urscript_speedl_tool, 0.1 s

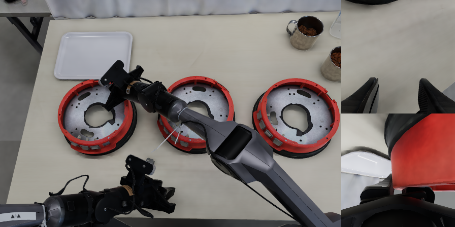R -233 786 432, -66 58 49, -60 0 -80, 13. L -67 769 113, 55 79 28, 79 -38 -47, 40. Camera 853, -6 92 39, 100 7 0

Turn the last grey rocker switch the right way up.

speedl(in_tool([0.000, 0.000, 0.000, 0.00, 0.00, 0.00]), a=5) # right
rq_move(255) # right
speedl(in_tool([0.021, -0.106, 0.035, 0.59, 0.29, 0.01]), a=5) # left
rq_move(151) # left
